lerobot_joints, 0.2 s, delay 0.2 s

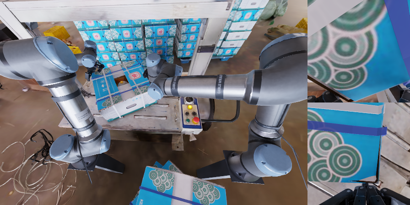R joints -25 -116 -88 -64 83 30, 431 46 139, 13 -2 -99, 56 -83 9, 0. L joints -73 -113 -97 -56 116 108, 597 633 135, -7 43 -90, -100 -1 8, 88. Camera -115 3 757, 59 7 -80, 7 -100 -4
{"right_j1.pos": -25.1, "right_j2.pos": -116.0, "right_j3.pos": -87.7, "right_j4.pos": -64.3, "right_j5.pos": 82.8, "right_j6.pos": 30.0, "right_grip.pos": 0, "left_j1.pos": -73.5, "left_j2.pos": -113.0, "left_j3.pos": -97.4, "left_j4.pos": -56.2, "left_j5.pos": 116.1, "left_j6.pos": 107.6, "left_grip.pos": 100}

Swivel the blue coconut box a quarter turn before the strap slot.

{"right_j1.pos": -25.1, "right_j2.pos": -116.6, "right_j3.pos": -87.2, "right_j4.pos": -64.3, "right_j5.pos": 82.8, "right_j6.pos": 30.1, "right_grip.pos": 0, "left_j1.pos": -73.6, "left_j2.pos": -112.7, "left_j3.pos": -97.9, "left_j4.pos": -56.1, "left_j5.pos": 115.9, "left_j6.pos": 107.5, "left_grip.pos": 100}
